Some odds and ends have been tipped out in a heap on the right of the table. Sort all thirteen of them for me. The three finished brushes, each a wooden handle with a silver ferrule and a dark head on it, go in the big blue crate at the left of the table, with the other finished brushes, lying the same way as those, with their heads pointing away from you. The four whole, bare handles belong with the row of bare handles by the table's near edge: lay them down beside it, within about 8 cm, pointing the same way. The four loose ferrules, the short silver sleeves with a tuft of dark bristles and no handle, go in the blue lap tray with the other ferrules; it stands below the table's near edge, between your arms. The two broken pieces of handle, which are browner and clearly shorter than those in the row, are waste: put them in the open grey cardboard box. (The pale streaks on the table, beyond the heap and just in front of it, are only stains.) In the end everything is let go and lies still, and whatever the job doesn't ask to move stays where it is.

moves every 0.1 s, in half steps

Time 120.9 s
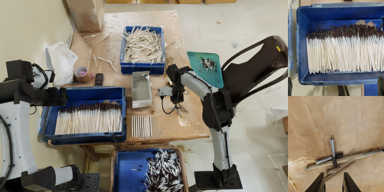C557 R545717380500600501503499600022 L410650344498588547600500504098

R500498496496478502500
R501500492494486501500
R499500492494492503500
R499500492494494503500
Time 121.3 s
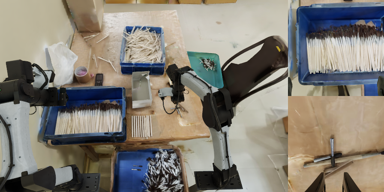C557 R545717380501600501496499600022 L410650344498588547600500504098

R499500494496496504500
R499500494496498504500
R496498496
R496500496
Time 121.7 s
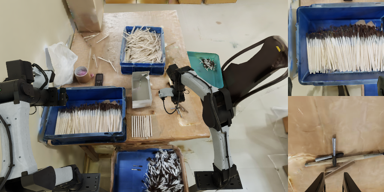C557 R545717380500600500495500600022 L410650344498588547600500504098

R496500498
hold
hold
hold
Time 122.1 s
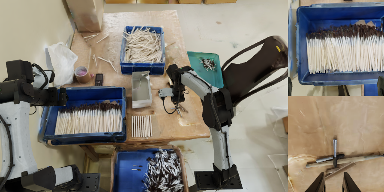C557 R545717379499600499495501600022 L410650344498588547600500504098

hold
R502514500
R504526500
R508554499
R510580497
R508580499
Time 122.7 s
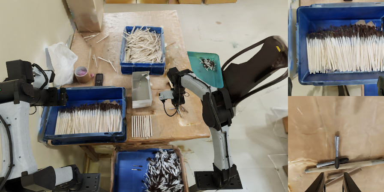C557 R547724378500600497495503600022 L410650344498588547600500504098

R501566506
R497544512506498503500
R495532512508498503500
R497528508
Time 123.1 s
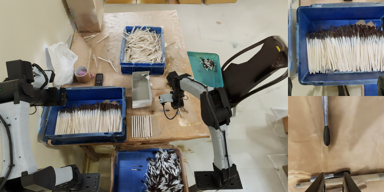C557 R547731379499600498495502600022 L410650344498588547600500504098

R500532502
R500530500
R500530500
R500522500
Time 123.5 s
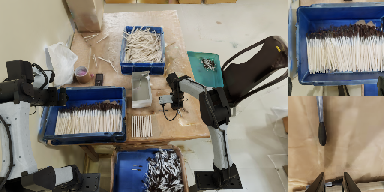C557 R547734379499600499495501600022 L410650344498588547600500504098

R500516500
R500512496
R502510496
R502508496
